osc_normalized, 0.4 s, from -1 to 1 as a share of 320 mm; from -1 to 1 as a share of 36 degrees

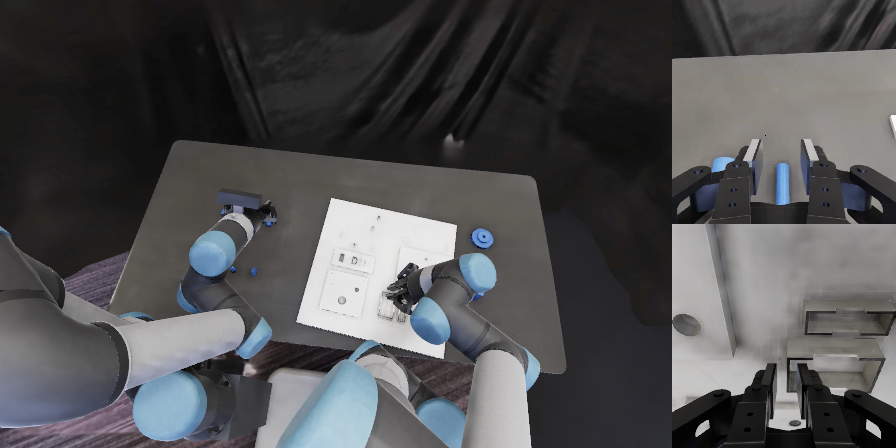R 303 -183 42, 6 43 -90, -99 13 -1, 15. L 472 183 141, 76 -7 -65, -9 -100 0, 28. Camera 40 -42 951, 44 3 -90, 10 -100 2

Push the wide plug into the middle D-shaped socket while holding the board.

[-0.002, -0.001, -0.010, 0.000, 0.000, 0.000, 0.64, 0.000, 0.000, 0.000, 0.000, 0.000, 0.000, 0.34]
